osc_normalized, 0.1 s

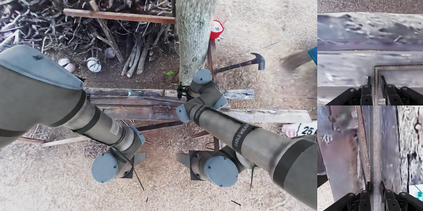R 391 -179 29, 0 0 -100, 99 -12 0, 21. L 406 561 13, 0 0 -100, 2 -100 0, 21. Camera 76 9 754, 38 2 -93, 3 -100 -2

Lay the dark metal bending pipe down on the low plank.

[0.003, 0.009, 0.025, 0.000, 0.000, 0.000, 0.99, 0.000, 0.000, 0.000, 0.000, 0.000, 0.000, 0.53]
